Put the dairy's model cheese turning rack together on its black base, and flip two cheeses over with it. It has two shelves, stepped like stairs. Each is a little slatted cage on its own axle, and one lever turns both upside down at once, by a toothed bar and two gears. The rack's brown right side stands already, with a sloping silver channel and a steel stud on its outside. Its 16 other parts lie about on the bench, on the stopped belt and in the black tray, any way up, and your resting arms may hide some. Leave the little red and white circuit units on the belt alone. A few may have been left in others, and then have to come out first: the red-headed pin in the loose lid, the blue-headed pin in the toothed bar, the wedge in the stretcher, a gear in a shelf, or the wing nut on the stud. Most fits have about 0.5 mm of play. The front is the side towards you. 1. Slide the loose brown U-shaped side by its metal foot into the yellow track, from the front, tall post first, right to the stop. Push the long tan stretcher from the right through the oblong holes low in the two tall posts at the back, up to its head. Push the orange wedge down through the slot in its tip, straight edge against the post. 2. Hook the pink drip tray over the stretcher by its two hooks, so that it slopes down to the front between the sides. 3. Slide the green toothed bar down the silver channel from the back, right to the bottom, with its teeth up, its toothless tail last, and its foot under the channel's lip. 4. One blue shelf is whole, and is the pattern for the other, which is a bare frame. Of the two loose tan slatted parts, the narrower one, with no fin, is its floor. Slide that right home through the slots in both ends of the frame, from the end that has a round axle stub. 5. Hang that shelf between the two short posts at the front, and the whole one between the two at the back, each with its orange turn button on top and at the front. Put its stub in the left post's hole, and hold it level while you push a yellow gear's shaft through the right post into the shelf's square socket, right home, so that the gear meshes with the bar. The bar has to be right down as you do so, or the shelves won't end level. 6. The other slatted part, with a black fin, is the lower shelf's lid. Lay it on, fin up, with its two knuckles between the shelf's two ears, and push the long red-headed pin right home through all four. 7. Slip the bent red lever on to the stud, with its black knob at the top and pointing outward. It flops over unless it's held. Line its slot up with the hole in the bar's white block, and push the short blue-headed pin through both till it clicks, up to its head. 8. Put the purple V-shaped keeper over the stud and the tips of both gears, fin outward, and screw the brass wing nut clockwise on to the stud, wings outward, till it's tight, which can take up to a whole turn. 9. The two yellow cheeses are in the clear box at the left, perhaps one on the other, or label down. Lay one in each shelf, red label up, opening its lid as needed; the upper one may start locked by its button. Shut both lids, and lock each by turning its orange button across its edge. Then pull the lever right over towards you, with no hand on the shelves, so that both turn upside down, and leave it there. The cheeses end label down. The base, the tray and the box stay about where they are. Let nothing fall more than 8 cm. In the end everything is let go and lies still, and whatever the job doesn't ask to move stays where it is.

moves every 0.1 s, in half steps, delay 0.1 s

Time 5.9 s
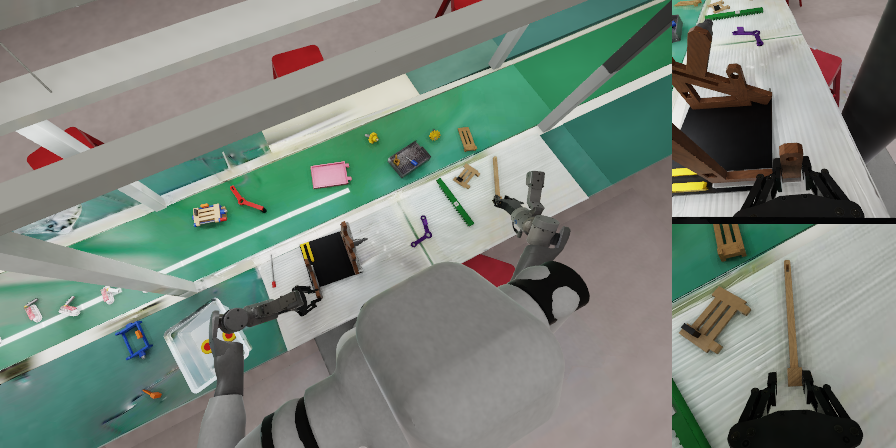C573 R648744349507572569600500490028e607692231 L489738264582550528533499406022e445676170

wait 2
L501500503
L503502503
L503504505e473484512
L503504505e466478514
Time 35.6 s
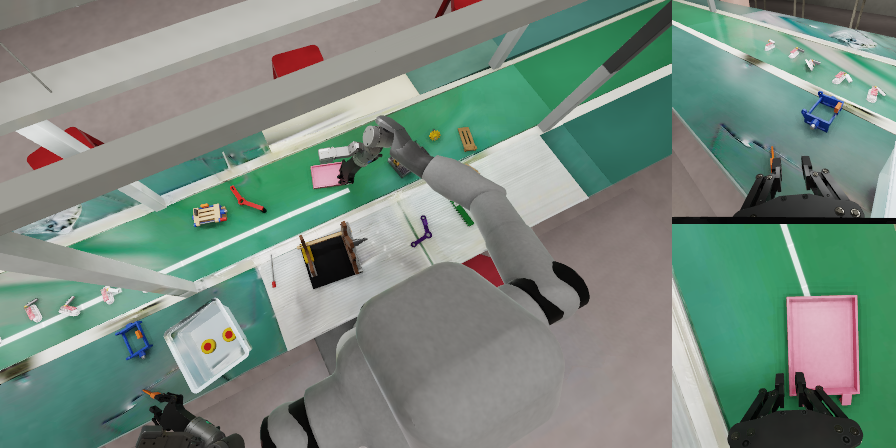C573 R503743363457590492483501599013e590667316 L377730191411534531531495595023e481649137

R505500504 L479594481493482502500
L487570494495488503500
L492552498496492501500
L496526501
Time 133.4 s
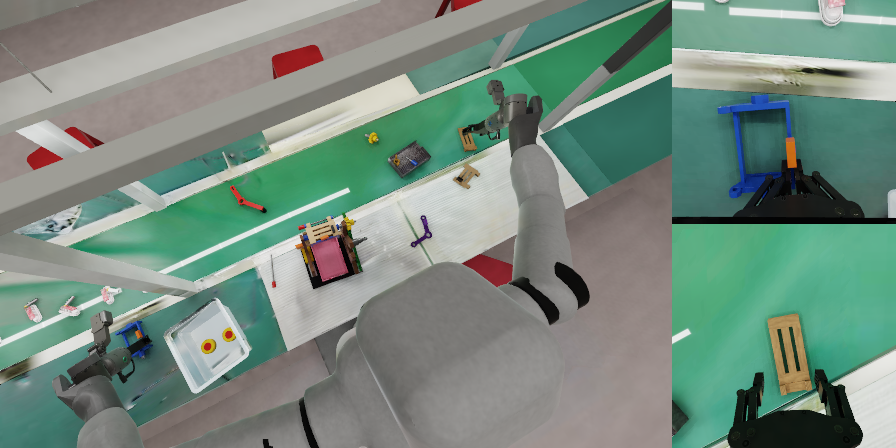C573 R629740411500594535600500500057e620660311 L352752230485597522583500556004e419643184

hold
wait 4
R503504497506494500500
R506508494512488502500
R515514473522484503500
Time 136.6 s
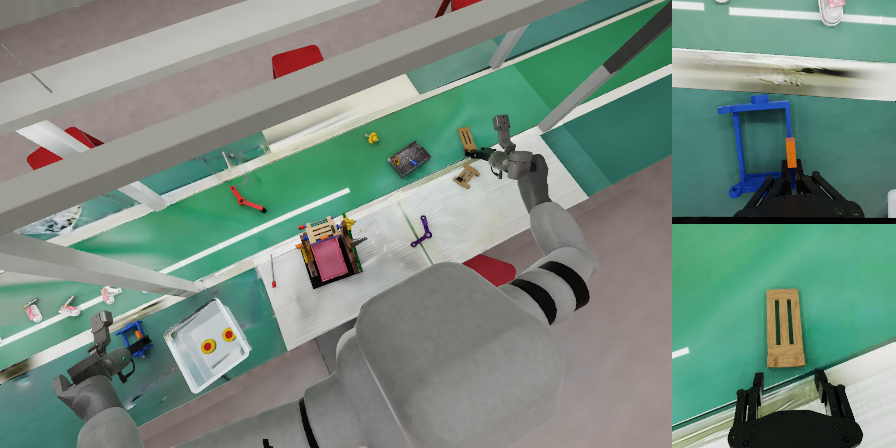C573 R633749399491576565599500514057e638672280 L351752230485597522583500556004e419643184

R494516519
R494508511
R496504505500500500460
R495502503500500500460
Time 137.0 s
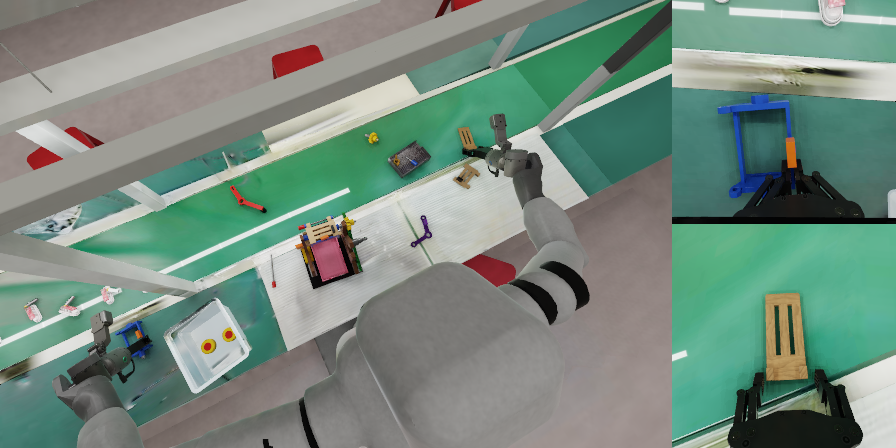C573 R633752402492576565599500513051e635673284 L351752230485597522583500556004e419643184

R497500501500500500460
R497500501500500500460
R499500502500500500460
R499500502500500500460
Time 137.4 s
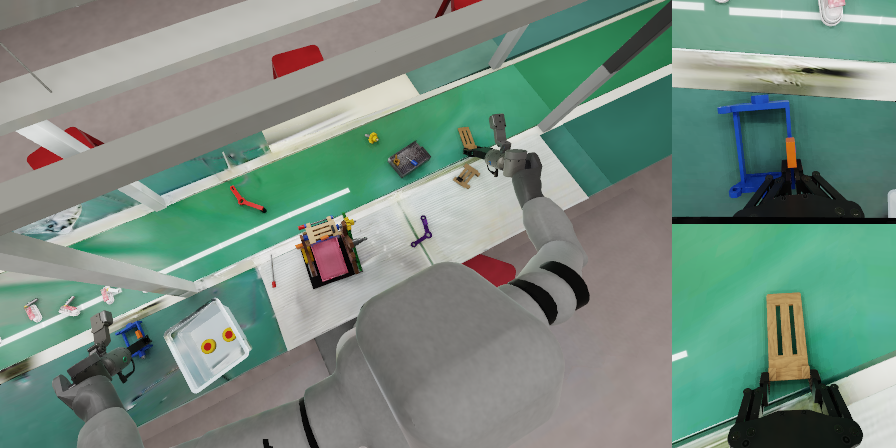C573 R632752403492576565599500513043e635673284 L351752230485597522583500556004e419643184

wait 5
R498480499 L501478498
R498460499 L503458499
R490454478499498510490 L516434501503502497497
R476458455498498520490 L534424504504504493497
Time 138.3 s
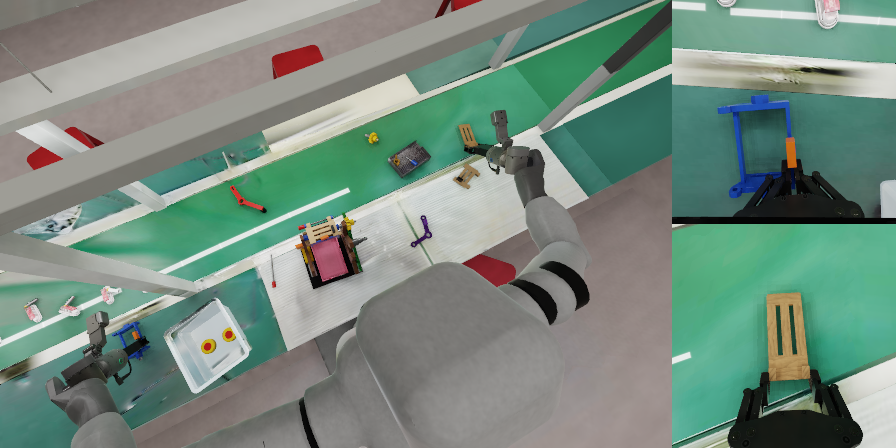C573 R631747402490575565599502513043e637672282 L353746229486597522583499556004e419638181

R459468422494496532490 L556410503506506487497
R444470405494496540490 L576402505510508482497
R441476393493496542490 L588404507512510483497
R440476391493496544490 L596412509510508482497
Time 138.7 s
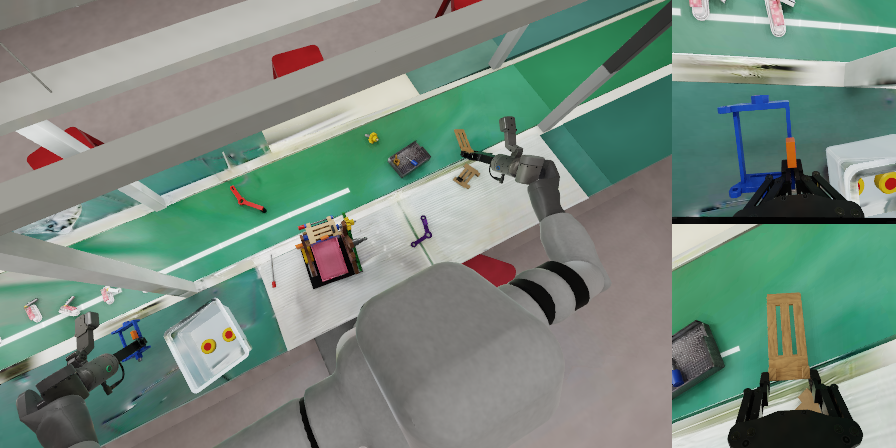C573 R620739388469571563595528516043e642671268 L365727231497596529585487552004e422623173

R440474391493498544490 L608430515511508478497
R440472391493498544490e488514406 L617440522515508478497e533426483
R440472391491498543490e483512409 L623462528515508478497e529440488
R441468395491498543490 L625478529514508477497
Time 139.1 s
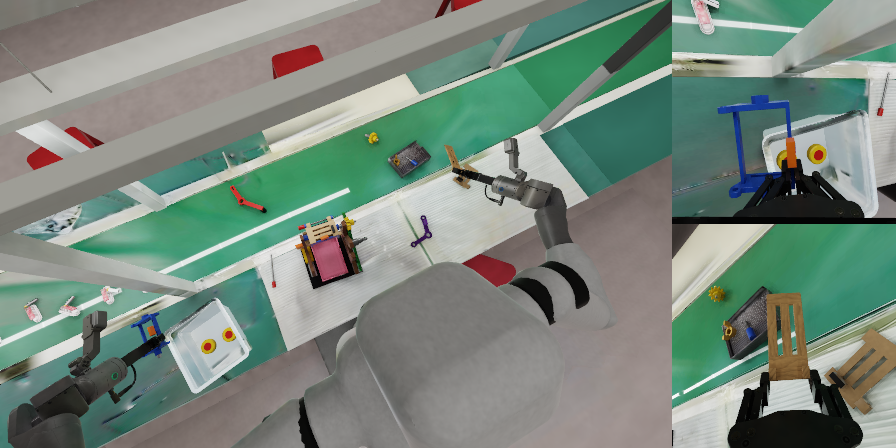C573 R606732366446559559580558516043e642673249 L387713236513591539584469545004e428608168

R439468395491498543490 L630488539514510477497
R439470393489498543490 L627488544513510479497
R439470393487498542490 L624488552510510482497
R439468395487498542490 L621488557509512484497
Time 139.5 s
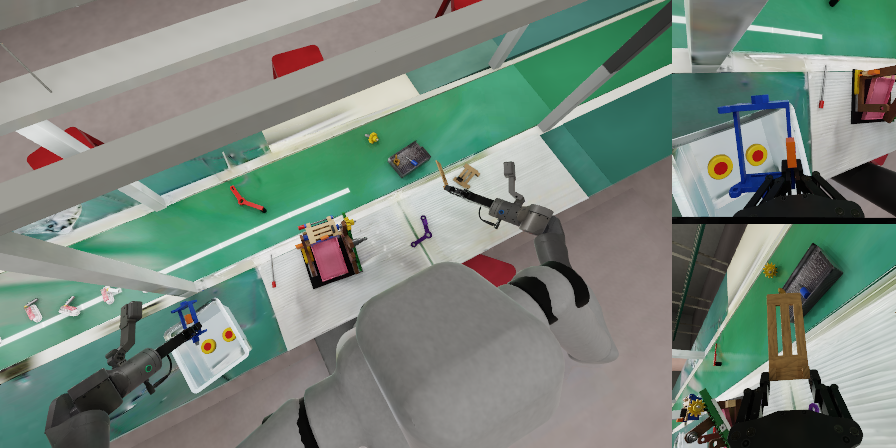C573 R593725346428542555557581512043e638673233 L413710244530584546580452536004e431604166

R437468394485498541490 L618484564509512486497
R436468392483498541490 L616484570507512485497
R435466394482498543490 L615480574505514485497
R437468394480498542490 L615480576506512487497
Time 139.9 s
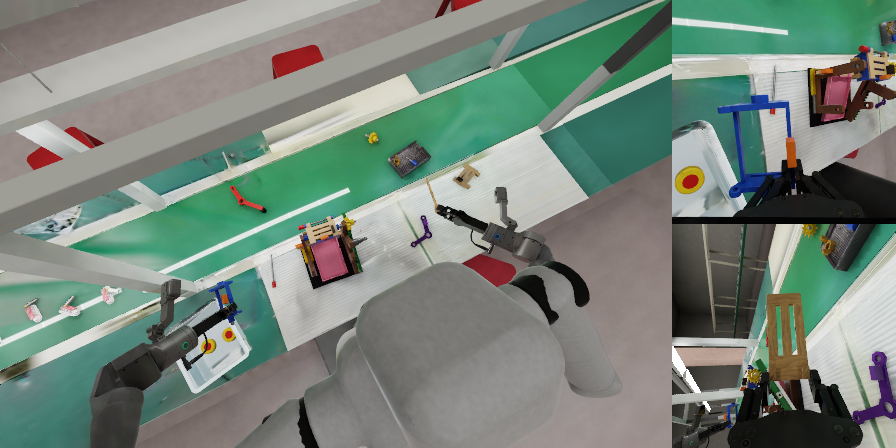C573 R580717325417523551529596504043e633669218 L436708257542578547576442528004e429608167

R435468394479498541490 L612478577508512488497
R434464395479498541490 L615478576506512487497
R434464397477496541490e496450459 L613476575509512486497
R433464401477496541490e507448471 L615474574511512487497
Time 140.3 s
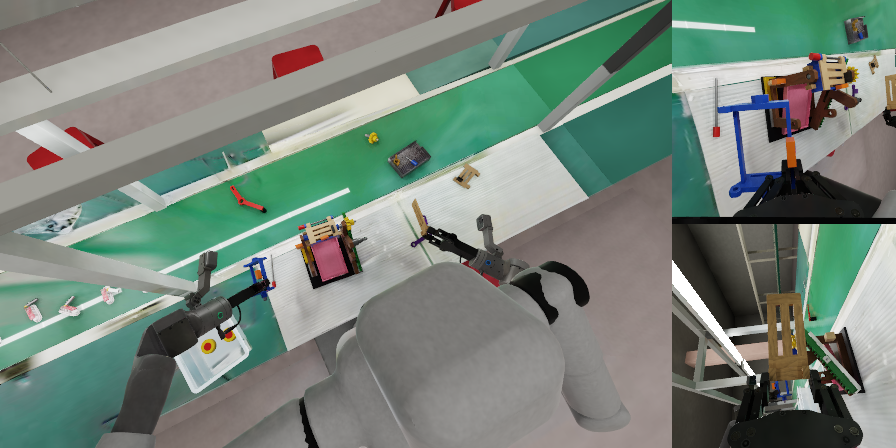C573 R566709304412503548499600491043e627662207 L459704273552572547573434521004e423620172

R439470414479494533490 L613476573509510486497
R447474429481494528490 L615474576511510485497
R461478452487496521490 L613476575511508485497
R471484466491498516490e516484503 L614476571510506482497e507622571
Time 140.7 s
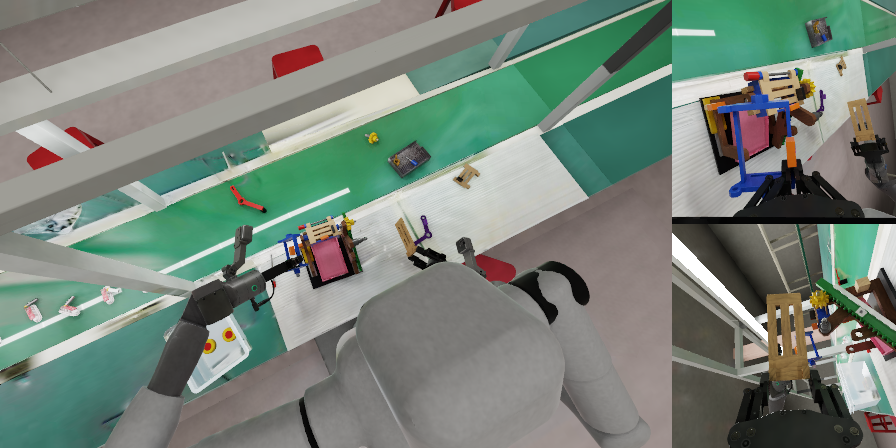C573 R554704289412490546477595477043e628656203 L481700289561563548567427512004e419640184

R485490483496498507490e524488512 L616480572508504482497e522624576
R495498490 L614484571507500479497
L614492570501498477497
L612502569497496476497
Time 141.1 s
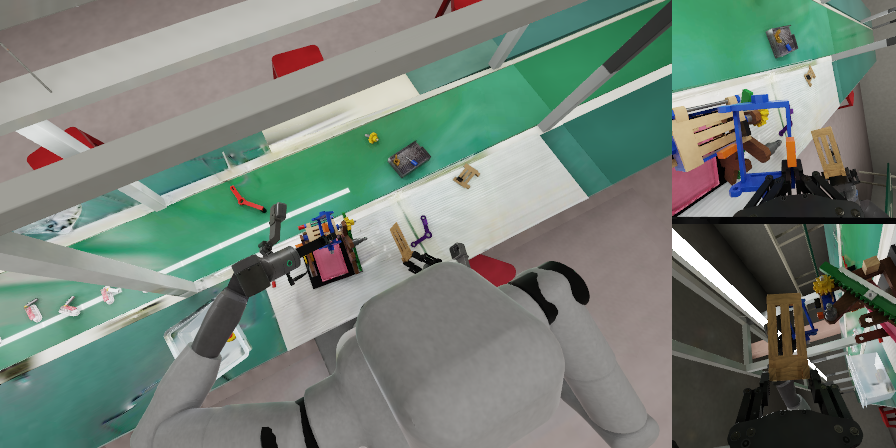C573 R552702286412486545473593475043e629654203 L504697304569552550557418508004e424663200

L614512565492494472497e572596579
L612520563488492473497e585592571
L599524552483490474497
L587524542483492476497
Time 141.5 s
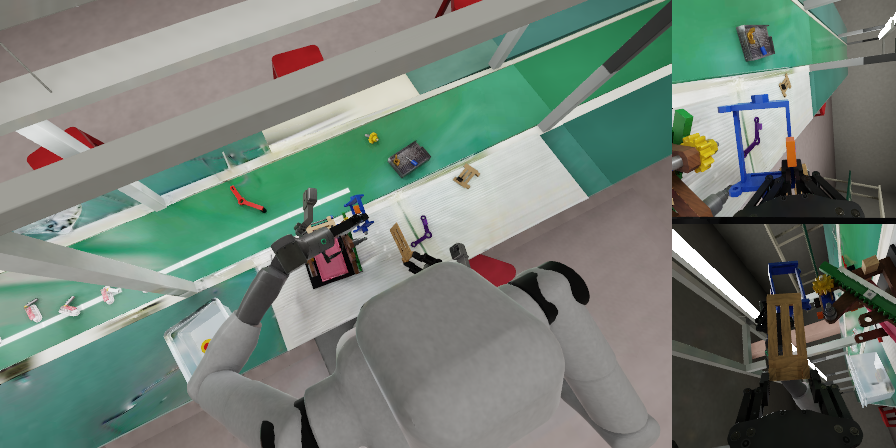C573 R552702285412487545473593474043e630654203 L527699318575542551540410516004e437681215

Re510498507 L562522528486494483497
Re510498507 L545516518490496486497e553536510
L520510509494498492497e536524499
L506504502
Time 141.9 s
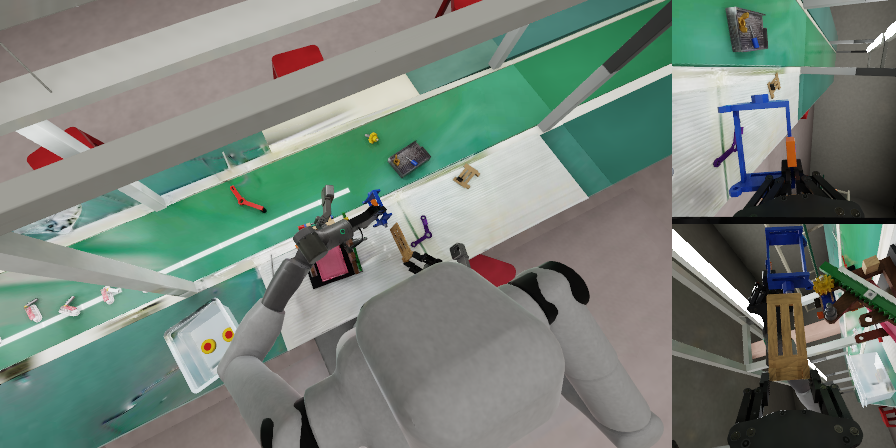C573 R552702285412487545473593474043e631653204 L538703323578538551529407525004e447688221

hold
hold
hold
R497502503
R492502506498502499490
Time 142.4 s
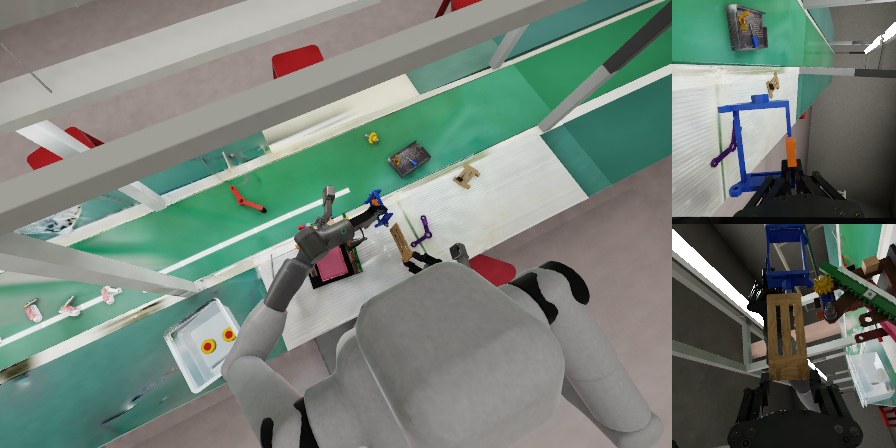C573 R552702285412487545473593474043e631653204 L539703323578537551528407525004e449689221

R494502506
R494500506
R491502508498500499490
R494502506
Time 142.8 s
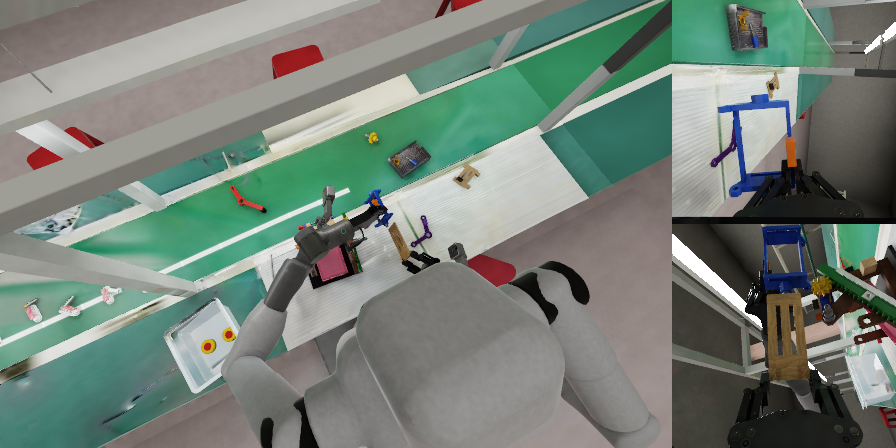C573 R550703286412488546474593473043e630654204 L539703323578537551528407525004e449689221

R497498503
R497498501
hold
hold
hold
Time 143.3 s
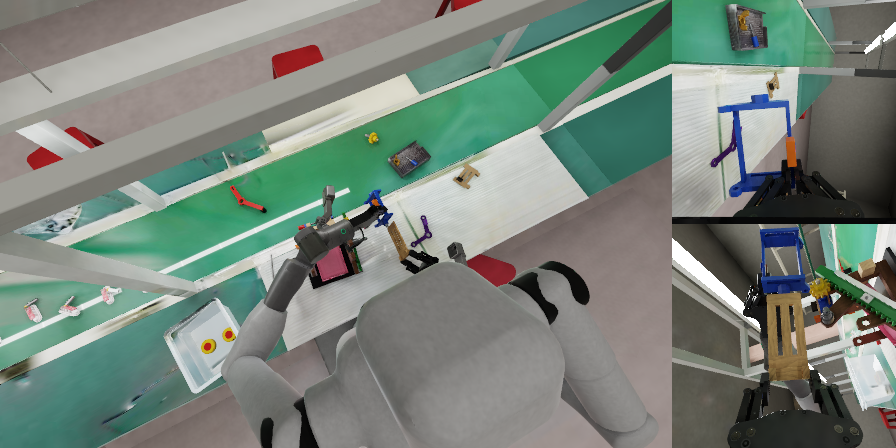C573 R550703287412489546474593473043e630655204 L539703323578537551528407525004e449689221

hold
hold
R499502504499502502490
R500506506
R500508508
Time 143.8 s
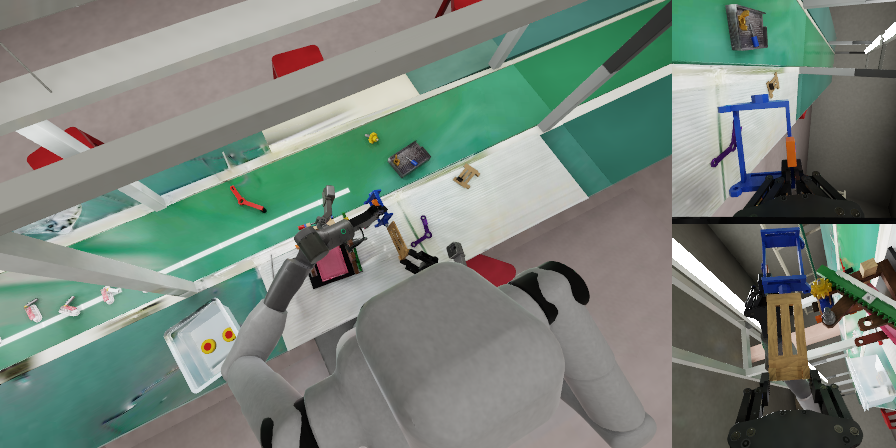C573 R549703287412488547473592473043e629655204 L539703323578537551528407525004e449689221

R501504504
hold
hold
hold
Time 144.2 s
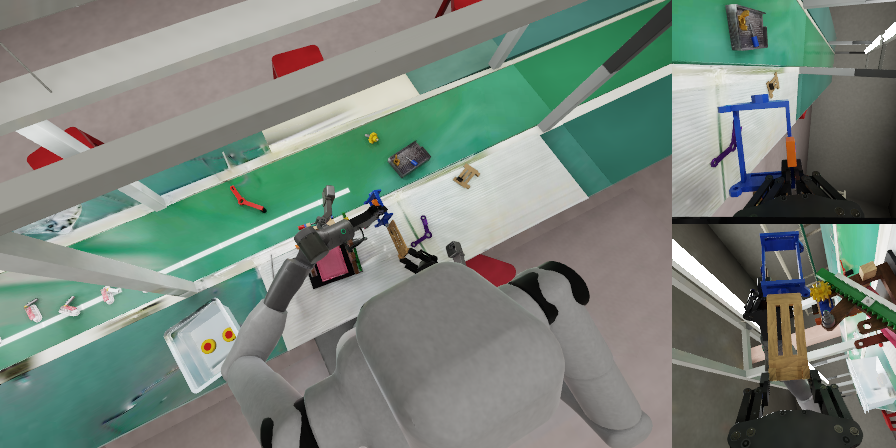C573 R549704288413488547472592473043e629656204 L539703323578537551528407525004e449689221

R499502504
R498502508503500499490
R498502508
R500502508
R499504510
